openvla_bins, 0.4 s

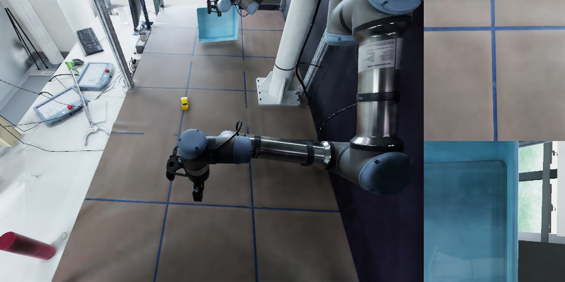R 42 -1010 1648, -14 -49 86, -6 -86 -50, 5. L -40 171 832, 4 54 84, 9 -84 54, 87. Camera 1012, 0 -58 -81

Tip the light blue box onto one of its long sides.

133 125 134 146 135 140 1 128 128 128 128 128 128 255
